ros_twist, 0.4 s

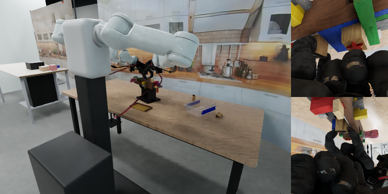R 399 -86 261, -8 61 -79, -88 -41 -23, 68, tips -30 -111 196, -30 -195 196, 6 -121 124, 17 -127 123, 27 -118 106. L 478 -32 192, -9 -48 -87, 96 -27 5, 24, tips -3 119 195, -11 157 199, 3 115 136, 20 117 137, 34 114 113. Camera -528 -766 485, 75 57 -34, 60 -80 0

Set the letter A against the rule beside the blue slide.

right_twist: {linear: {x: 0.000, y: 0.000, z: 0.000}, angular: {x: 0.00, y: 0.00, z: 0.00}}
right_gripper: {position: 0.070}
right_thumb: {thumb_x: 0.000, thumb_y: 0.000, thumb_z: 0.000}
right_index: {index_x: 0.000, index_y: 0.000, index_z: 0.000}
right_middle: {middle_x: 0.000, middle_y: 0.000, middle_z: 0.000}
right_ring: {ring_x: 0.000, ring_y: 0.000, ring_z: 0.000}
right_little: {little_x: 0.000, little_y: 0.000, little_z: 0.000}
left_twist: {linear: {x: -0.002, y: 0.009, z: -0.001}, angular: {x: -0.01, y: 0.01, z: -0.02}}
left_gripper: {position: 0.000}
left_thumb: {thumb_x: 0.000, thumb_y: 0.000, thumb_z: 0.000}
left_index: {index_x: 0.000, index_y: 0.000, index_z: 0.000}
left_middle: {middle_x: 0.000, middle_y: 0.000, middle_z: 0.000}
left_ring: {ring_x: 0.000, ring_y: 0.000, ring_z: 0.000}
left_little: {little_x: 0.000, little_y: 0.000, little_z: 0.000}
